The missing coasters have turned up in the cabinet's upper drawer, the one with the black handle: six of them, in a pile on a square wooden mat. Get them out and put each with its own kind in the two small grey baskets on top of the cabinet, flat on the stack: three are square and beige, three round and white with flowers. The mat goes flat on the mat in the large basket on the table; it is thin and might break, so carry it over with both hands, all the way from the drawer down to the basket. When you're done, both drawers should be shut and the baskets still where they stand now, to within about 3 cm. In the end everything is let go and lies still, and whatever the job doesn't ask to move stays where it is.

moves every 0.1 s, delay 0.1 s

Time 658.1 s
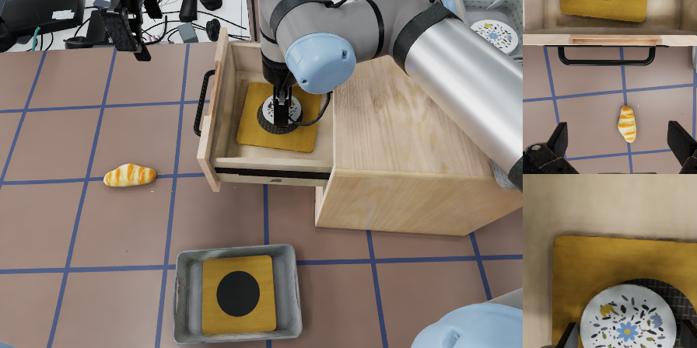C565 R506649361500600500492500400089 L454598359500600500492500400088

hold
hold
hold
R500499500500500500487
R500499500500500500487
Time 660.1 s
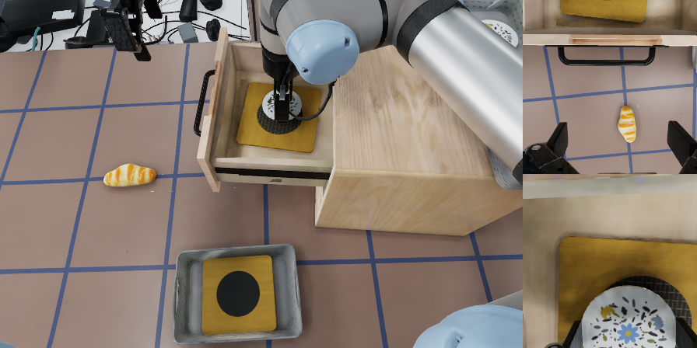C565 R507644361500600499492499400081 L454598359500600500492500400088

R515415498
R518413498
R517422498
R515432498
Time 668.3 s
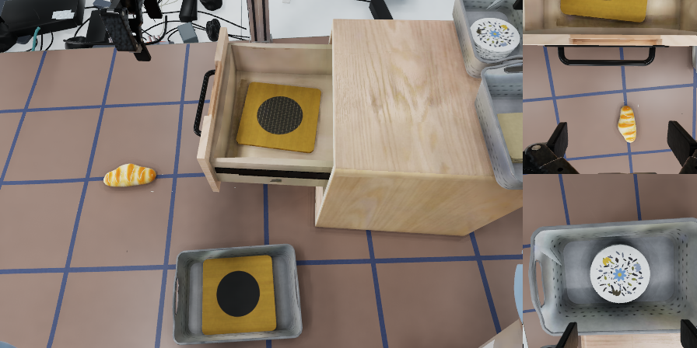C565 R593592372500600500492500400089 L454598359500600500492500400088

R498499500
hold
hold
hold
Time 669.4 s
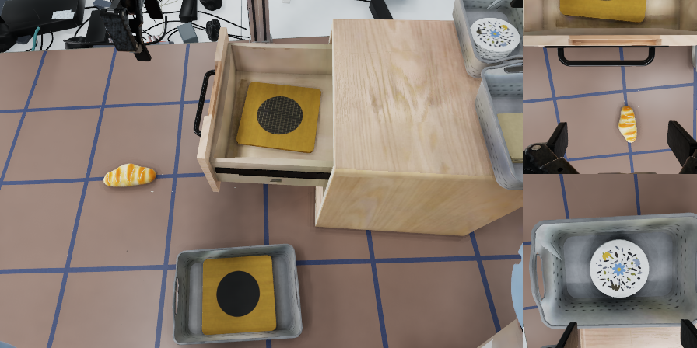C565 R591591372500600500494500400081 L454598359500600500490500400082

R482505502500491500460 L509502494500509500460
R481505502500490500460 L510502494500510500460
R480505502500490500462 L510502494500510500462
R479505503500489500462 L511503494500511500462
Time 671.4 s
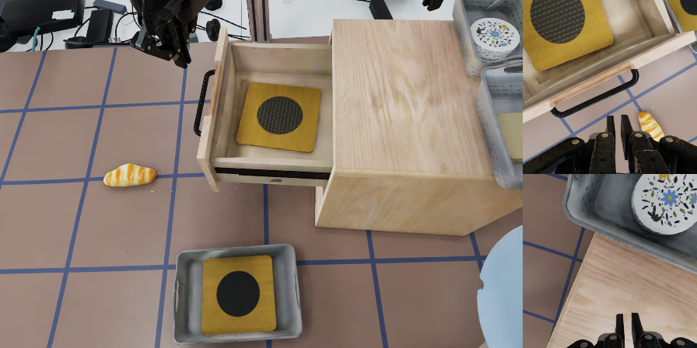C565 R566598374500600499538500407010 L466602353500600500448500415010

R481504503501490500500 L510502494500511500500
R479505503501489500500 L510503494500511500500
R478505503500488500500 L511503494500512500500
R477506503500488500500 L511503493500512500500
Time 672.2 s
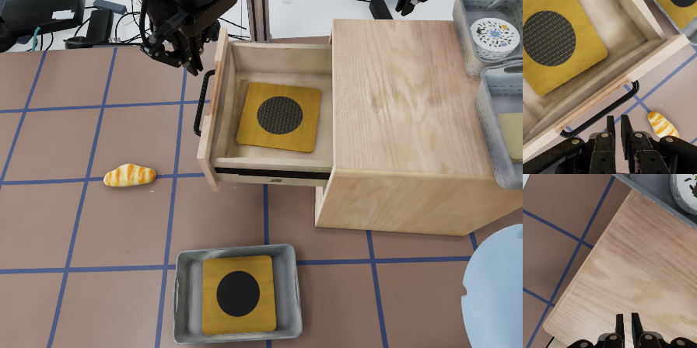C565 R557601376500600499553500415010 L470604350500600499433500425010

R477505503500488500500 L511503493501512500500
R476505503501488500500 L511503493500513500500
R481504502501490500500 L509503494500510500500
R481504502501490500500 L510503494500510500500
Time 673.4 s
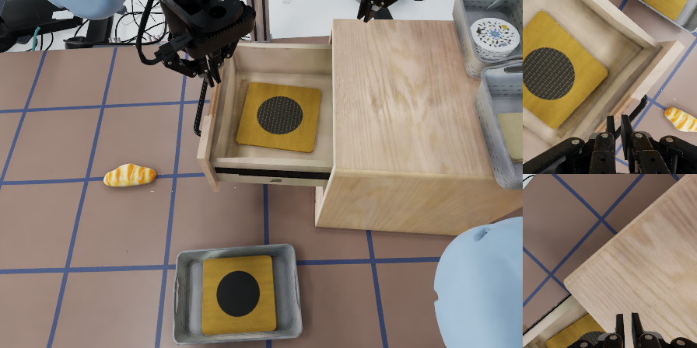C565 R541605377500600500574500433010 L478606346500600499415500447010

R477505502500488500500 L511503493501512500500
R477505502500488500500 L511503493501512500500
R481504502500490500500 L509502494500510500500
R481504503500490500500 L510502494500510500500
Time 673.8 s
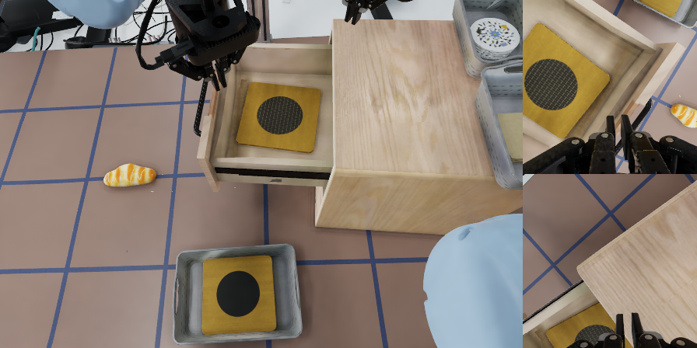C565 R536606378500600499580499440010 L480607345500600500411500455010

R480504503501490500500 L510503494500510501500
R479505503501489500500 L511503494500511500500
R477505503500488500500 L511504494500512500500
R477505503500488500500 L511504494500513500500
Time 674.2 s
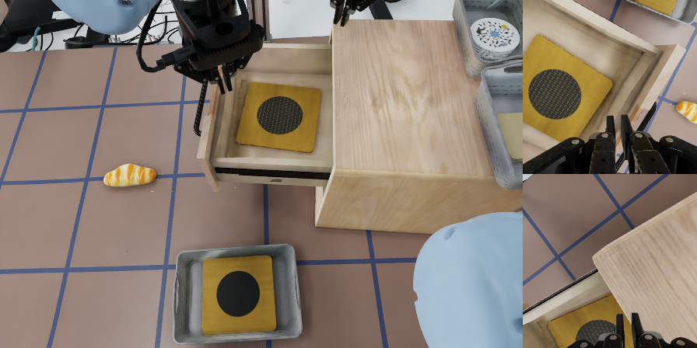C565 R532607378500600500585500447010 L482607343500600500407500462010

R481504502500490500500 L509504495500510500500
R481504502500490500500 L510504494500511500500
R481504502500490500500 L510504494500511500500
R479505502500489500500 L511504494500512500500
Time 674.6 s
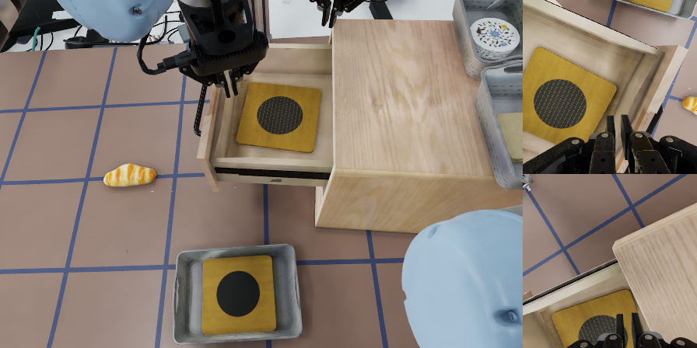C565 R526609379500600500590500455010 L485608342500600500404500472010

R478505502500488500500 L511503493500512500500
R477506502500488500500 L512503493500513500500
R482504502500490500500 L509503495500510500500
R482506502500489500500 L510504494500512500500
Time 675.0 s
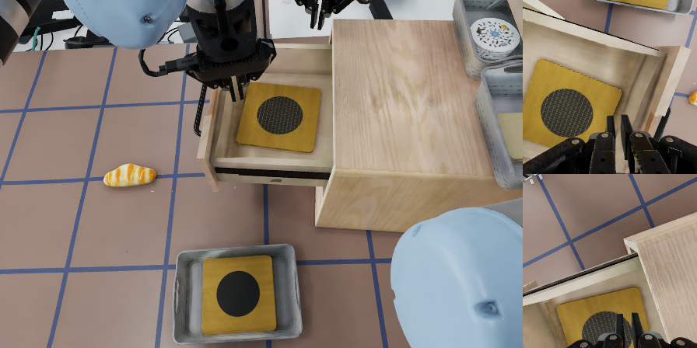C565 R522610379500600500593499463010 L487609341500600500402500481010

R482507502500487500500 L511505494500514500500
R481509502500484500500 L512506493500516500500
R483508502500486500500 L511506494500514500500
R485511502500489501500 L509506495500513500500
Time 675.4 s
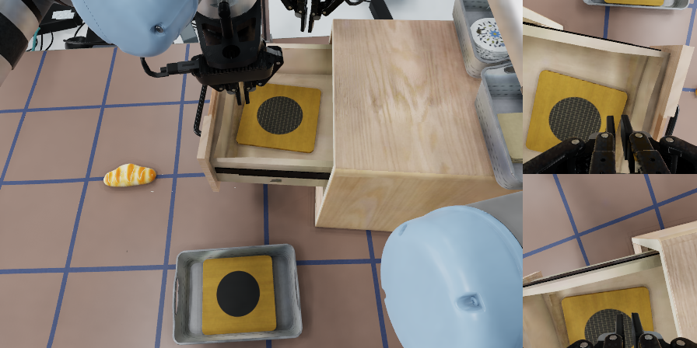C565 R517612380501600499596499473010 L490610339500600500400500491010

R487513502500492501500 L507505496500511500500
R488516502501495501500 L506505496500511500500
R488520501500497500500 L506505497500510500500
R488521501 L506505497500510500500
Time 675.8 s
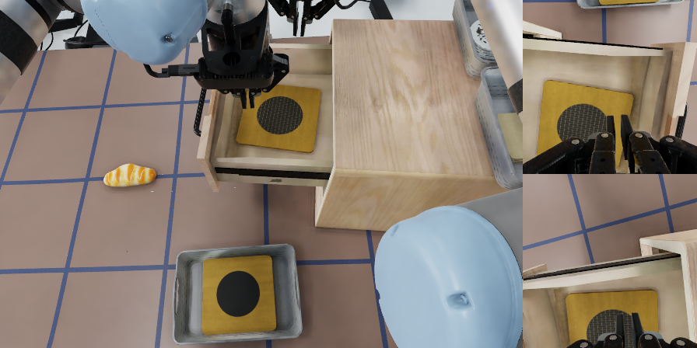C565 R514615380500600500598500480010 L491611338500600500400500501010

R488521501500498500500 L506505497500510500500
R489521501 L505505497500509500500
R492522501 L506508496500508500500
R495523501 L506511496500506500500
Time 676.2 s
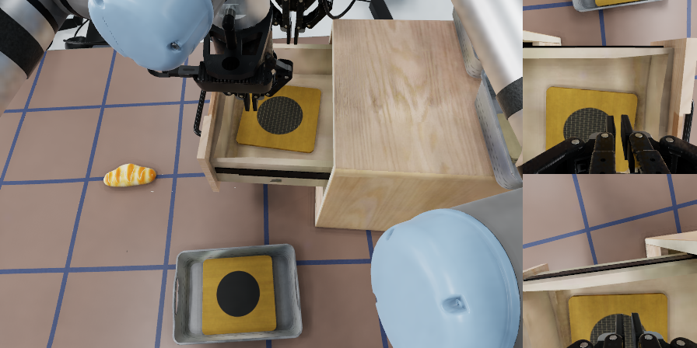C565 R511620381500600500598500482010 L493612338500600500400500509010

R497524500 L507514496500505500500
R498524500 L507516496500504500500
R499523500 L507516496500503500500
R499522500 L507517495500503500500
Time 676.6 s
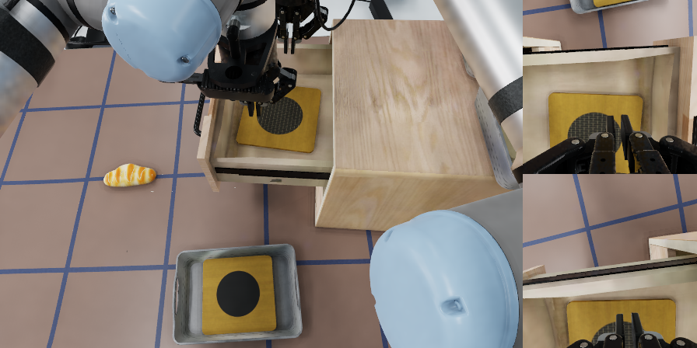C565 R510627381500600499598500482010 L494616337500600500401500514010

R499522500 L508517495500503500500
R499521500 L507516495500503500500
R500520499 L506518496
R500518499 L504520497
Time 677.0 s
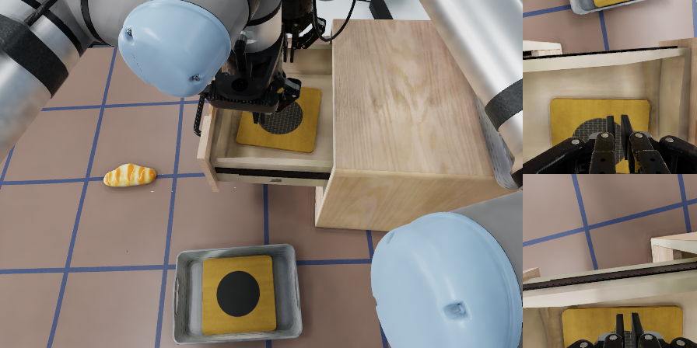C565 R510633381500600499598500482010 L496620336500600500401500516010

R500517499 L503522498
R500517500 L502523499
R500517500 L501524499
R500517500 L501525499
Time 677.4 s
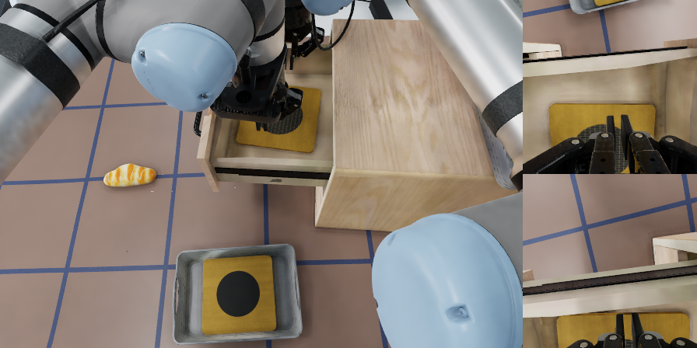C565 R510638381500600499598500482010 L497625335500600500401500517010

R500516500 L501524499
R500515500 L501524499
R500513500 L501520500
R500508500 L500519500
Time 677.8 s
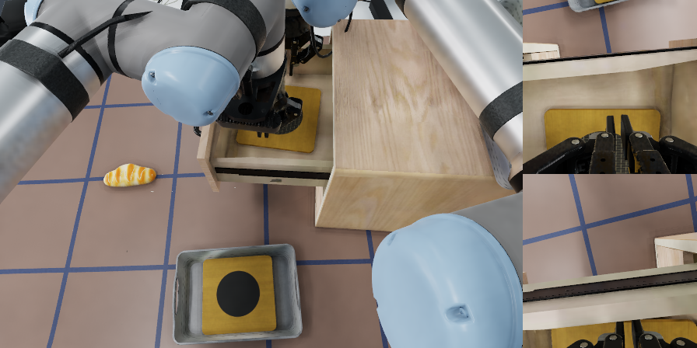C565 R510641381500600499598500482010 L497630335500600500401500517010

R500505500 L500518500
L500517500
L500516500
L500515500
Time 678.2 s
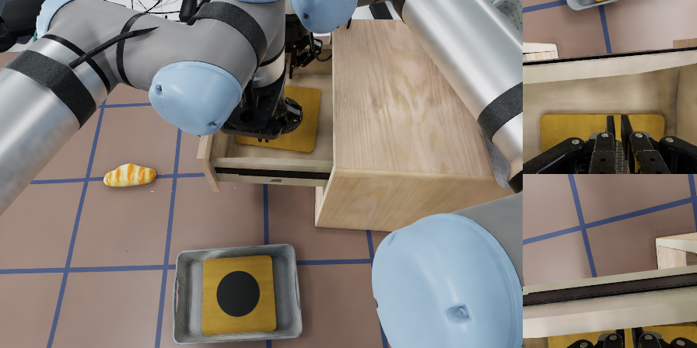C565 R510643381500600499598500482010 L497634335500600500401500517010

L500513500
L500512500
R500498500 L500511499
R501498500 L500510499
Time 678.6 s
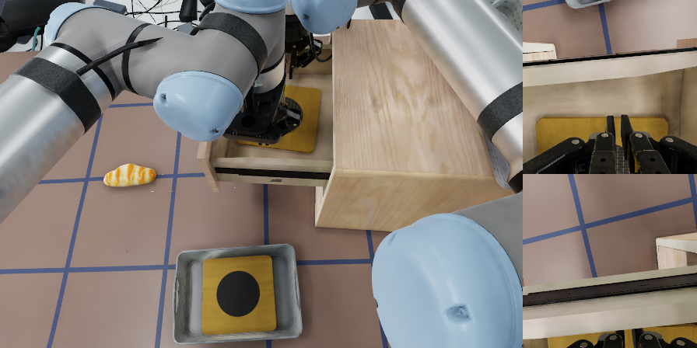C565 R510644381500600499598500482010 L497637335500600500401500517010

R501498500 L500509499
L500509500
L500508500
L501508500
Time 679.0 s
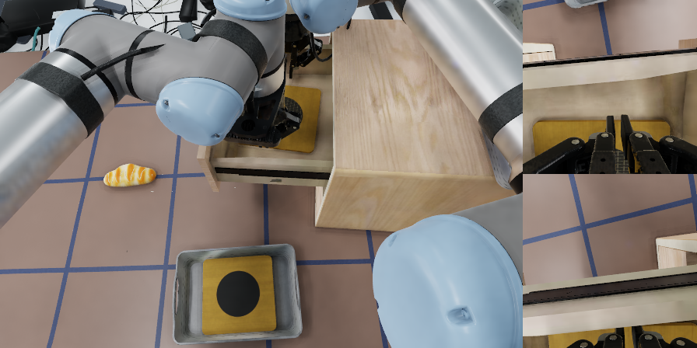C565 R510643381500600500598500483010 L497639335500600500401500517010

L500507500
L500506500
L500506500
L500506500
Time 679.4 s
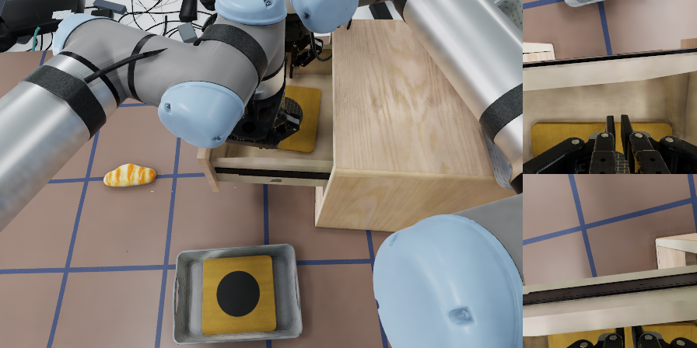C565 R510643381500600500598500482010 L497640335500600500401500517010

L500506499
L500506499
L500506499
L501506500
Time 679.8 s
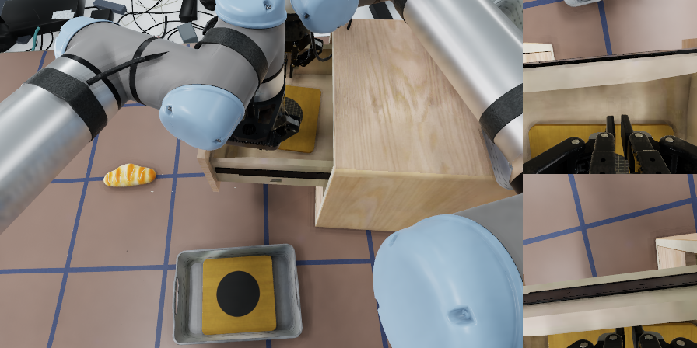C565 R510643381500600500598500482010 L497641335500600500401500517010

L501505500
L501505500
L500504500
L500504499
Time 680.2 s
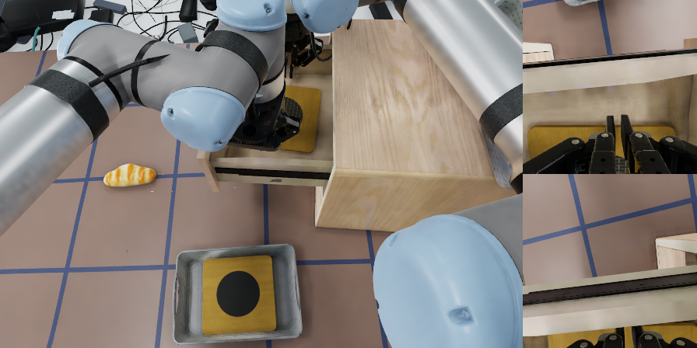C565 R510643381500600500598500482010 L497642335500600500401500517010

L500503499
L500502499
hold
hold
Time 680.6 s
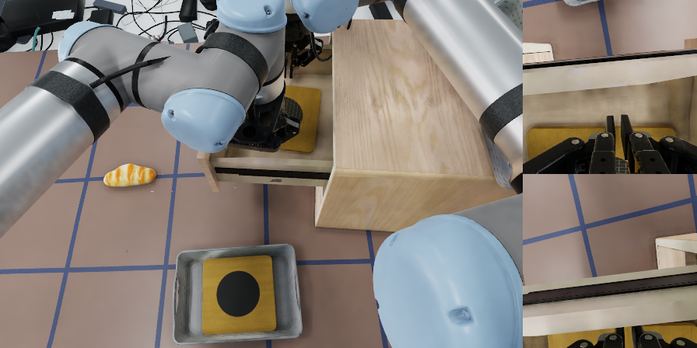C565 R510643381500600500598500482010 L497643335500600500401500517010

hold
R499503500 L500503500
R499505500 L500505500
R499507500 L500507501
R499508501 L499508501
R499508501 L499508501
R499507501 L499507500
R499507500 L499507500
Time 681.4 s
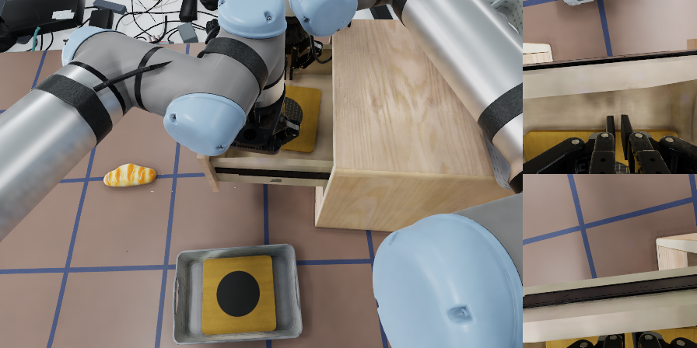C565 R510645381500600500598500482010 L497644335500600500401500517010

R499506500 L499506500
R499506500 L499506501
R499505500 L499505501
R499505500 L499505501
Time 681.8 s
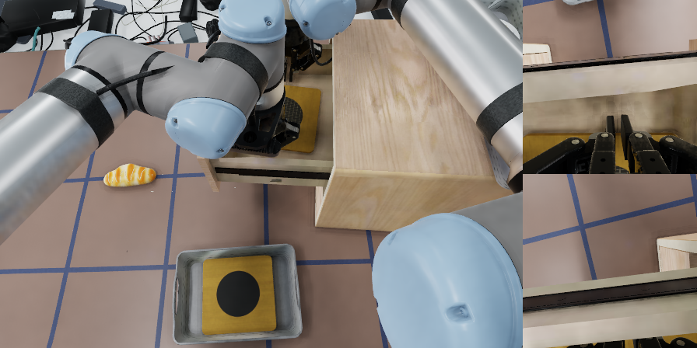C565 R510646381500600500598500482010 L497646335500600500402500517010

R499505500 L498505501
R499505500 L498504501
R499505500 L498504501
R499505501 L498504501
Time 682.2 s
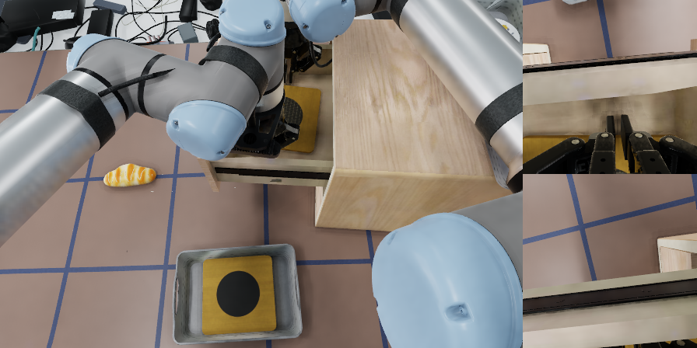C565 R510647381500600500598500482010 L497647335500600500402500517010

R499504501 L499504501
R499504501 L499505501
R499504500 L499505501
R499504500 L499504501
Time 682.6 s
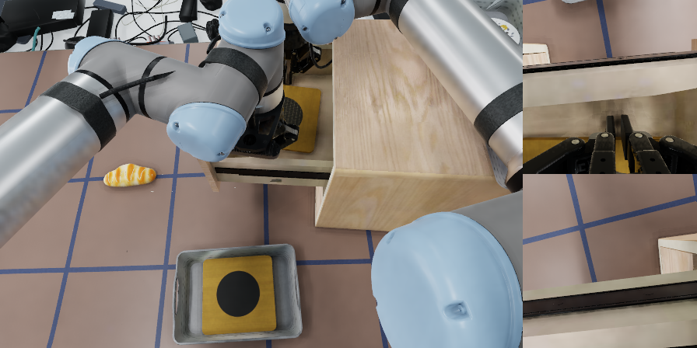C565 R510648381500600500598500482010 L496648335500600500402500517010

R499503500 L499503501
R499502500 L499502501
R499502500
hold
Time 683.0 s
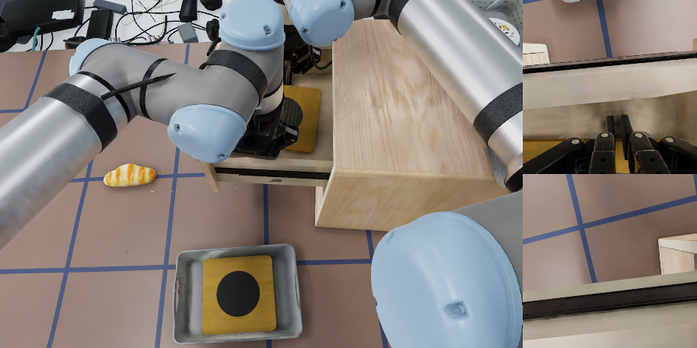C565 R510649381500600500598500482010 L496649335500600500402500517010

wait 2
R499501499
R499500498 L500501501
R499501497 L500500502
R499501497 L500500503
R499501496 L500500504
R498501495 L500500504
R498501495 L500500503
